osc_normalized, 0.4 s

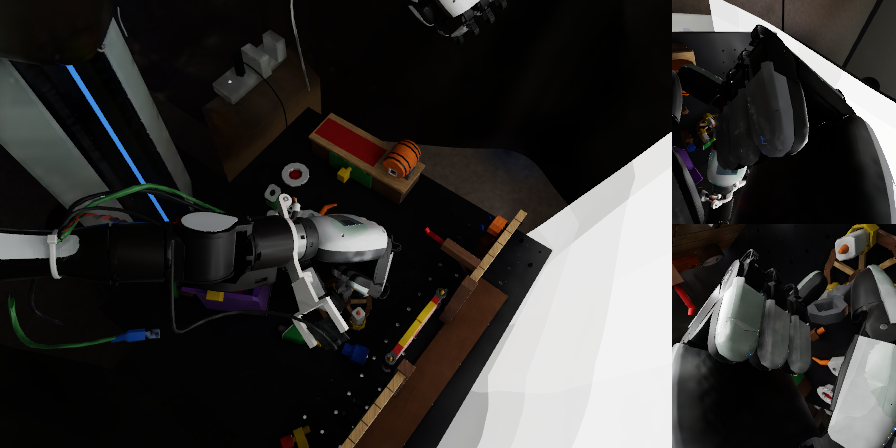R 516 -32 62, 1 0 -100, -41 -91 -1, 21, tips 38 95 69, 40 49 74, 24 75 5, 40 72 -8, 55 71 -20. L 413 306 237, -20 -3 -98, 98 -8 -20, 0, tips 20 -84 76, 18 -57 77, 14 -73 18, 31 -74 7, 48 -74 -3. Camera 628 -214 665, -28 38 -88, 80 59 0

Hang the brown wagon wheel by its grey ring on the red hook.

[-0.020, 0.010, -0.034, 0.001, 0.003, 0.001, 0.42, 0.000, 0.000, 0.000, 0.000, 0.000, 0.000, 0.000, 0.000, 0.000, 0.000, 0.000, 0.000, 0.000, 0.000, 0.000, 0.000, 0.000, 0.000, 0.000, 0.000, 0.000, 1.00, 0.000, 0.000, 0.000, 0.000, 0.000, 0.000, 0.000, 0.000, 0.000, 0.000, 0.000, 0.000, 0.000, 0.000, 0.000]
